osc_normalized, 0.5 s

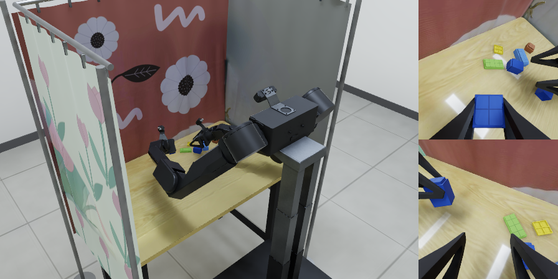R 557 8 106, 67 54 -51, 58 -81 -11, 56. L 582 132 113, 43 -69 -58, -67 -68 31, 31. Camera -789 1011 1269, 64 -52 -56, -64 -77 0

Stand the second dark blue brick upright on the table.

[0.047, -0.279, -0.128, -0.408, 0.392, -0.012, -0.11, -0.072, 0.061, -0.246, 0.233, -0.403, 0.010, 1.00]
